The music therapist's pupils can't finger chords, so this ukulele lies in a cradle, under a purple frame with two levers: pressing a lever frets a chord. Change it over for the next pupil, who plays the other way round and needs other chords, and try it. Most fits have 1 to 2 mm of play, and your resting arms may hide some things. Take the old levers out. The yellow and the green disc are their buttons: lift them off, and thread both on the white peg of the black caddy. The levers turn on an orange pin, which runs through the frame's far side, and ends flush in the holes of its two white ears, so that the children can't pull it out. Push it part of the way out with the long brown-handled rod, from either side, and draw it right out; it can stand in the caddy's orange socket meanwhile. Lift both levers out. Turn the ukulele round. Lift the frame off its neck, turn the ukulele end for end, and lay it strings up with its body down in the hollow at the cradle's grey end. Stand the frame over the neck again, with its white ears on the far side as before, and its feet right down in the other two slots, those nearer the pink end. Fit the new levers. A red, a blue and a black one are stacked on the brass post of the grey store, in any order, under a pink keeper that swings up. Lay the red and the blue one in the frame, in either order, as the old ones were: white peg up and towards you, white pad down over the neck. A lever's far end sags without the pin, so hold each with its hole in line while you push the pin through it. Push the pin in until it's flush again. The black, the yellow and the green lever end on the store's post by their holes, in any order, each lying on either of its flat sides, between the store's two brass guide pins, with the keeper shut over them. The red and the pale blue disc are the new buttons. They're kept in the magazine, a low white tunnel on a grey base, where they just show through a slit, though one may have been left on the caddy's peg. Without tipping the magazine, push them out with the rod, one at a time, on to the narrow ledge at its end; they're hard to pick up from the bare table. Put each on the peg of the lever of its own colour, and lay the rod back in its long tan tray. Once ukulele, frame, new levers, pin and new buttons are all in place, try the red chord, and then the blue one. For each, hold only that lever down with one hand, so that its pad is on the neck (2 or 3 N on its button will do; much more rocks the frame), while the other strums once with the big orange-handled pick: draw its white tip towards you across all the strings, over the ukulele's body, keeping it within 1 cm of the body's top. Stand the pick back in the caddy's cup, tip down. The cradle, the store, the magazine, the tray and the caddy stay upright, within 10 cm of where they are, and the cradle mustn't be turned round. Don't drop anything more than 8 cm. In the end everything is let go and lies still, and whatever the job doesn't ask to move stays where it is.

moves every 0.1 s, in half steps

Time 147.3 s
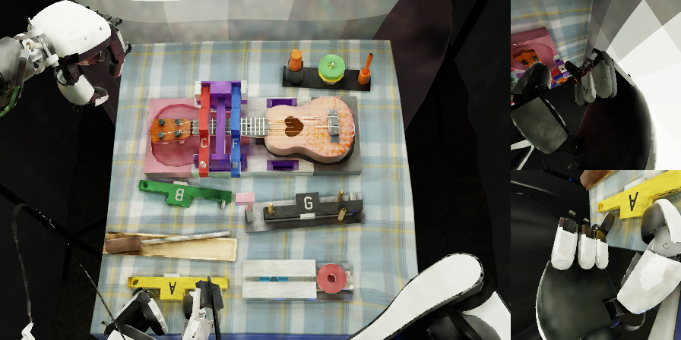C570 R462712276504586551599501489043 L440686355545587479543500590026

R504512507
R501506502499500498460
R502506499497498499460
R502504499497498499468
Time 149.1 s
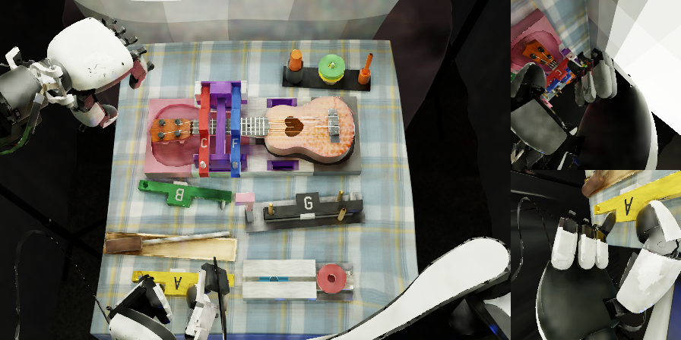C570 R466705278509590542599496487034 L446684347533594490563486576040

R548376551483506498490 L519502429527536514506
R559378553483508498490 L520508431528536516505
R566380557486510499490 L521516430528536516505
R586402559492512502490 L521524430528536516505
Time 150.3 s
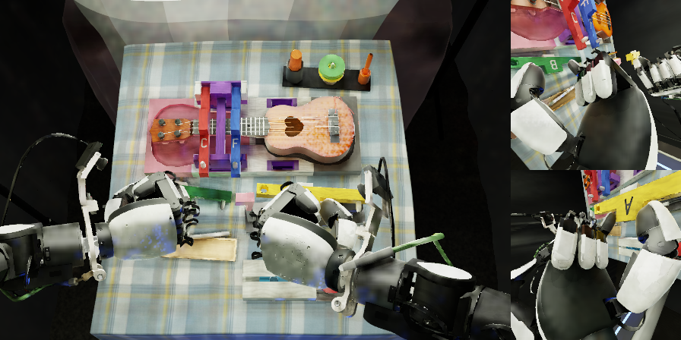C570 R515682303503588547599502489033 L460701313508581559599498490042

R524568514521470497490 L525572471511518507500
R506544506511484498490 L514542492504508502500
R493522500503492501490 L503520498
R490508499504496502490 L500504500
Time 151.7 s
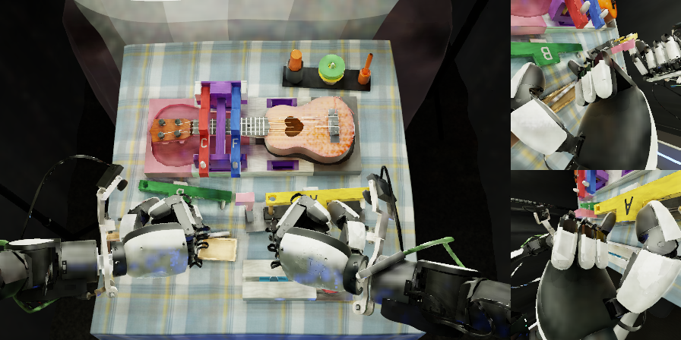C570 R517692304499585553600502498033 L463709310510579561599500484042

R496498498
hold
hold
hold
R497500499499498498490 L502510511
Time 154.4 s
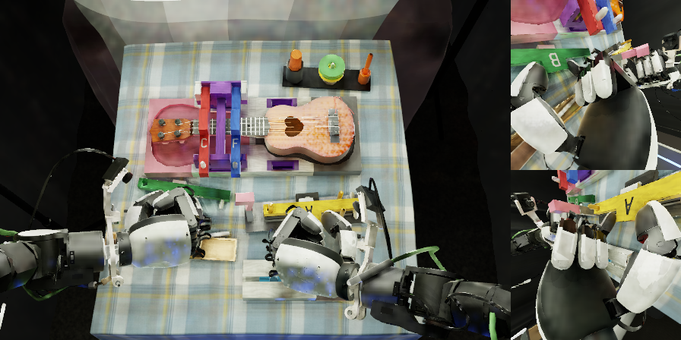C570 R516704304500585552600500500032 L463713315510578561599500484035

R500502500
hold
hold
R500500500500500500517
R500500500500500500517
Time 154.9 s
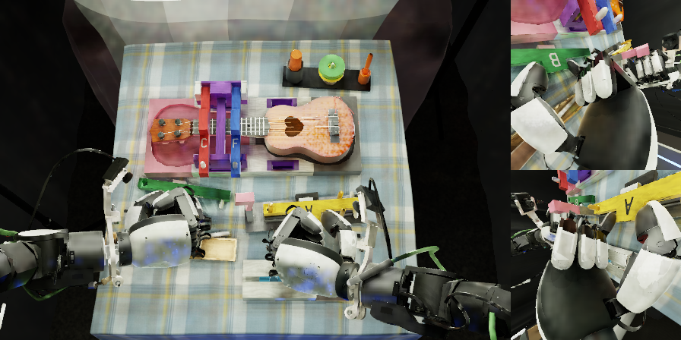C570 R516704304500585552600500500034 L463713315510578561599500484035

R499498498500500500515
R501498497500500500509
R501494497500500500507 L499478494497502499490
R502490496500500500506 L495458487496504500490
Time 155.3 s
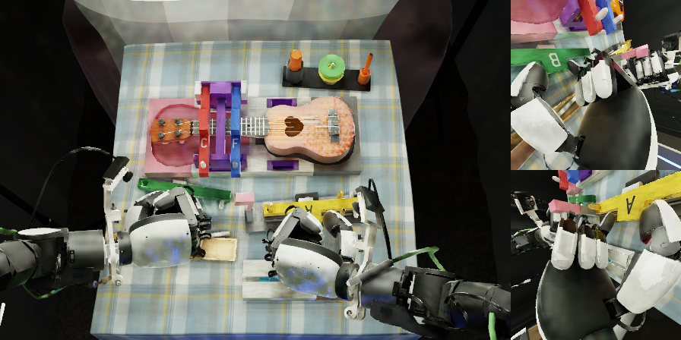C570 R516704303500585552600500500039 L463713314509580559599501484035

R503464489498502501505 L488420472488514500490
R505442485498504501505 L480390465482520501490
R518412503490516518505 L483360471485524502490
R531398521480528533505 L489348474490524503490
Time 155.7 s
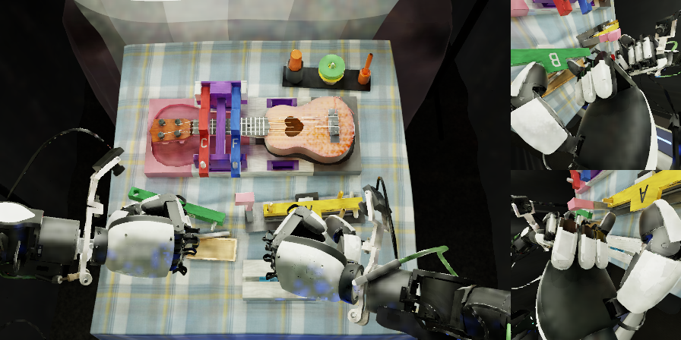C570 R516694301495590543599509493040 L462697304513590542595501468035

R552392549478534538505 L531356486509518504490
R564396562478536538500 L570368494523514503490
R571430574486528524500 L608392499533510501490
R572462579492520514500 L632406499539512500490
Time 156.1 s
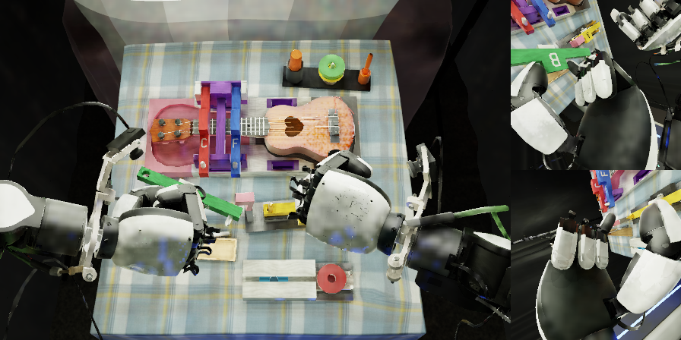C570 R525678311480593530592529472040 L473678304509585551592513463035

R574494586490518506500 L644434497537510499490
R575510593486518504500 L654452491530512496490
R575528600480524498500 L655486483519512489490
R576540602474530492500 L654510482510510482490
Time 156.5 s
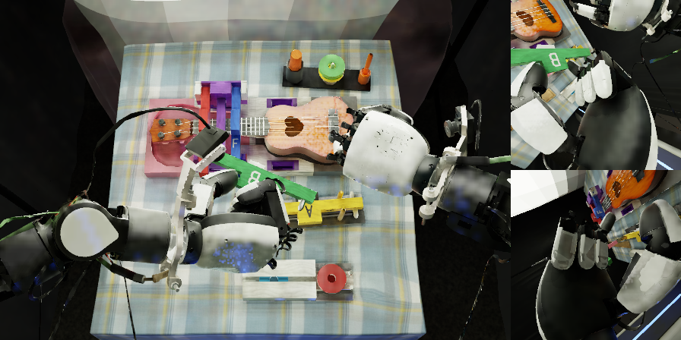C570 R539682326482597517586524455040 L498670306512574567592517464035

R566540593476530486500 L633542485498492480490
R557534585480528486500 L613562483490478483490
R530518554490516492500 L571566486486456485490
R509504527500506496500 L539564487483442487490
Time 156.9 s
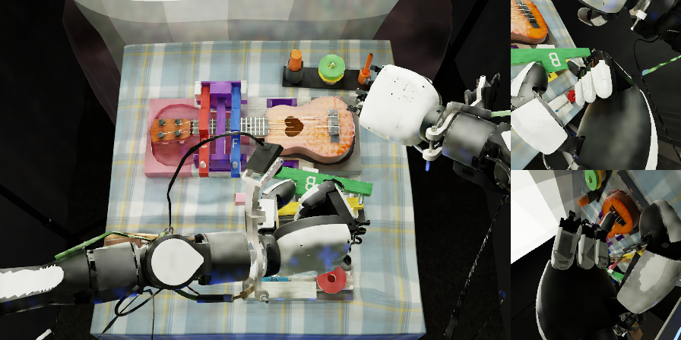C570 R549688339491599507579512440040 L515680306506576565599504487035

R497498506 L520558483485452490490
R497498502 L514554485488466495490
L514538487494484497490
L512524488
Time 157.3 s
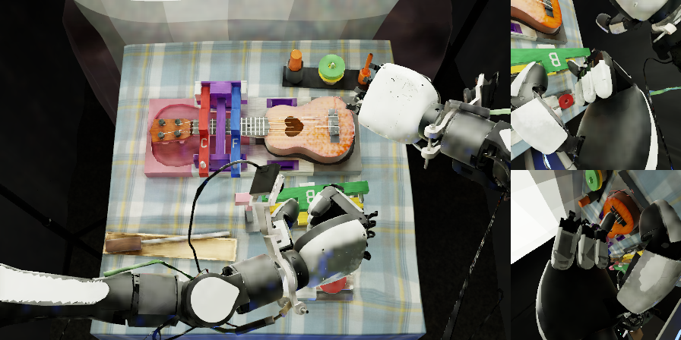C570 R548688339491599507579512440040 L517689304496580559600499509035

L506516494
L500514500
L498514501
L498514501
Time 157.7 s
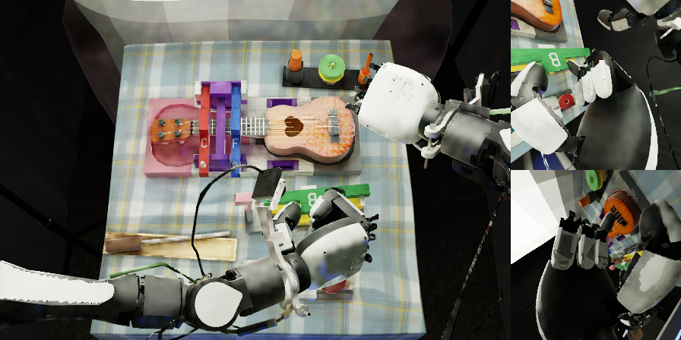C570 R548688339491599507579512440040 L517691304495580560600499509035

L498510501
L499506498
hold
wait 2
L500504500
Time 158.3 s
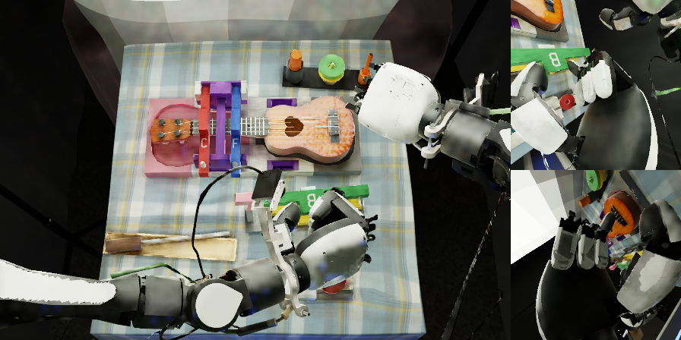C570 R548688339491599507579512440040 L517692304495580560600499509035

L500506500501502502490
L498508501
L497510499
L497514499
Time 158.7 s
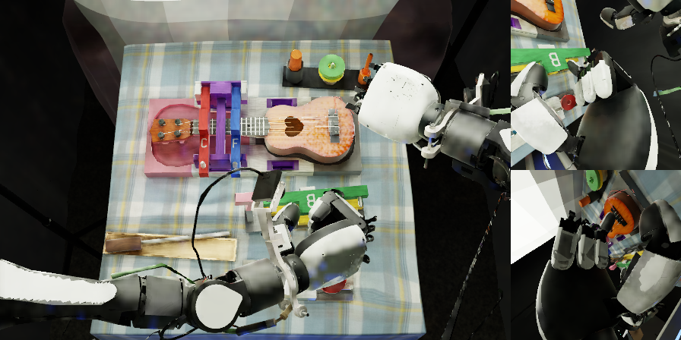C570 R548688339491599507579512440040 L517693304495580560600500508035

L500520500
L500522500
L500522500
L498522501
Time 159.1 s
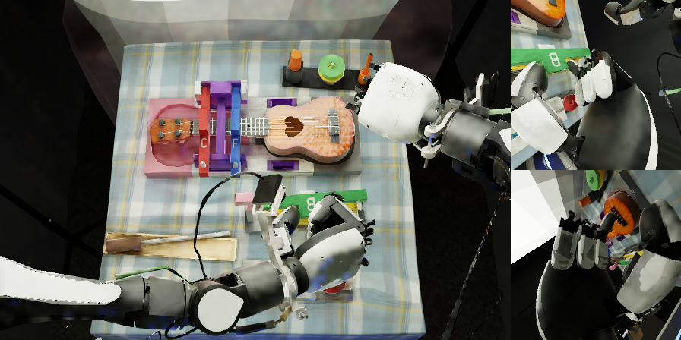C570 R548688339491599507579512440040 L517696304495580560600500508035

L498522501
L498524501
L500524500
L500518500
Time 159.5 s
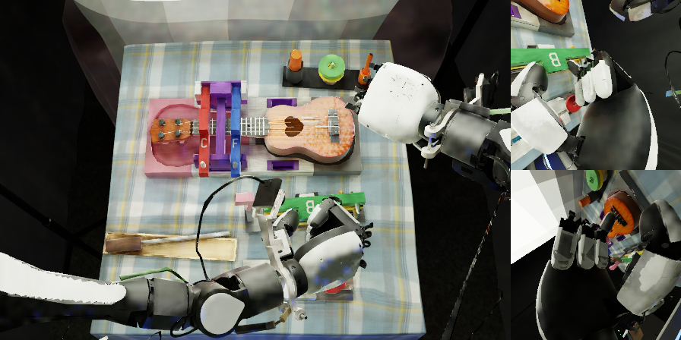C570 R548688339491599507579512440040 L517700304495580560600500508035

L498512501
L498504501
hold
hold
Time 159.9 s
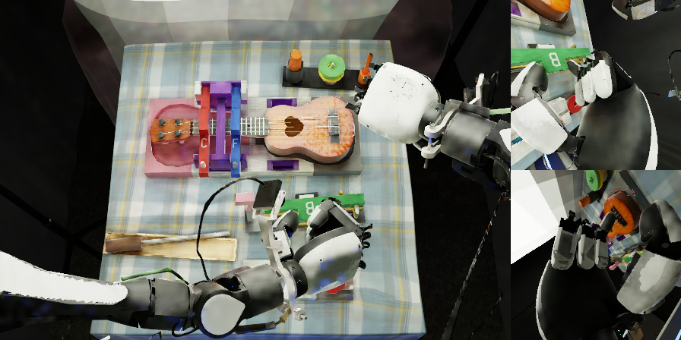C570 R548688339491599507579512440040 L517701304495580560600500508035

hold
L500500500499502503515
L500500500499502503515
L500498500500500500513
L499500498500500500508
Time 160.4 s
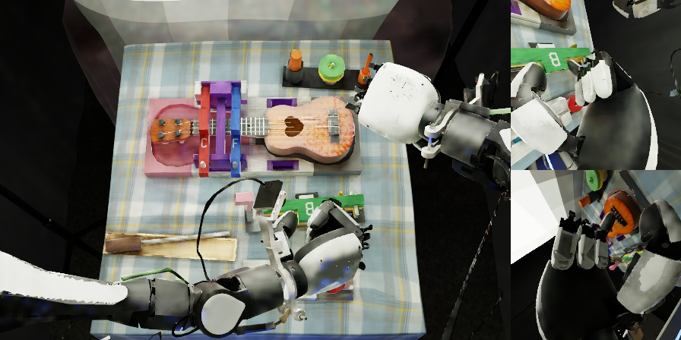C570 R548688339491599507579512440040 L517702304495580560600501508037

L500494496500500500506
L501490495500500500505
R492502518512504488484 L498466485498496497505
R484504535523508475484 L496444477497492495505
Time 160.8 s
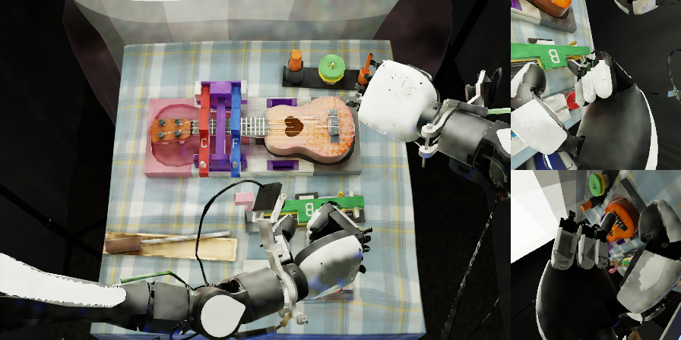C570 R550687342497599513578510438036 L516699302493581558600501510039

R473506537522510473488 L480432486493470483475
R464506530517506478495 L463436496487452473475
R465504546522508471500 L452442505484442472473
R465506562529512462500 L450442506484440472485
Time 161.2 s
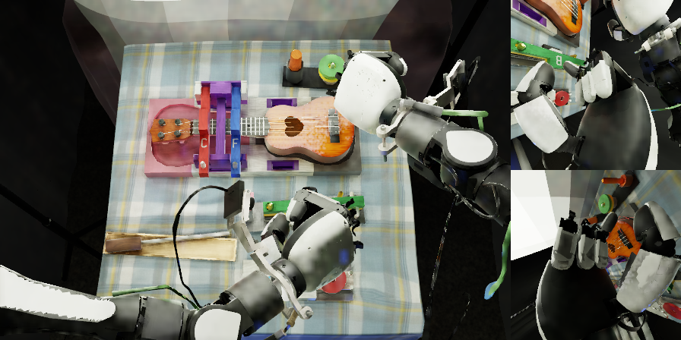C570 R546688350519594528575505434029 L509689301489588546590489542013

R459508561529512462500 L452446509483440471493
R461512553526510466500 L453452511483442471500
R470516543526510469500 L453466518479446473500
R475520540526512469500 L453476527479450475500
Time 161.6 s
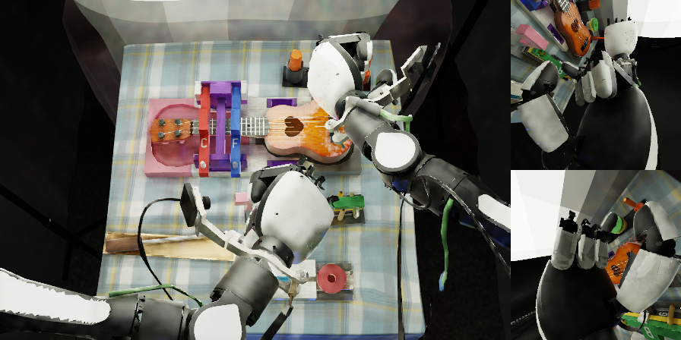C570 R541688361543579543570501429029 L500683303492596527564484575007

R480522537526512469500 L453488530479452475500
R482524536525510471500 L451496531478450474500
R493530532515506482500 L442508524475448473500
R506534526505502493500 L440516517473446470500
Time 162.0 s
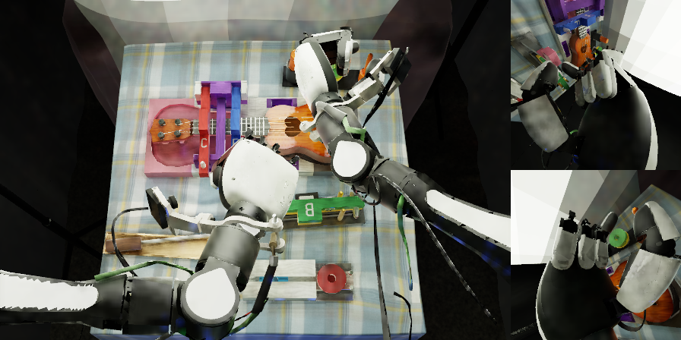C570 R539692368556566551566501425029 L492684306506599508533490594007

R509522516 L441524509474450471500
R507508505 L441528507477454472500
L459518505486472485500
L475506505496488498500
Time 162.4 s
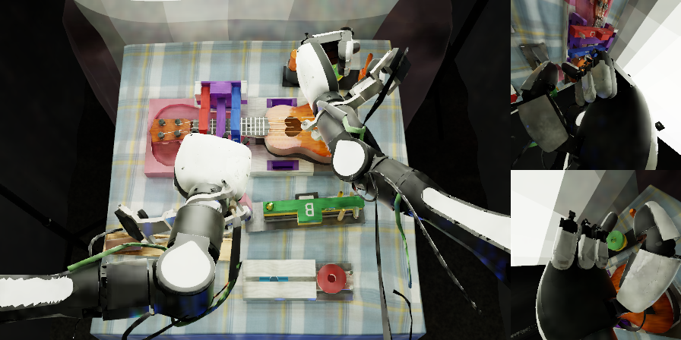C570 R540694369557565550566500425029 L484687307522598499507499600007

L492500502
hold
hold
R506506503 L504508500499502503500
R511512507 L509516499
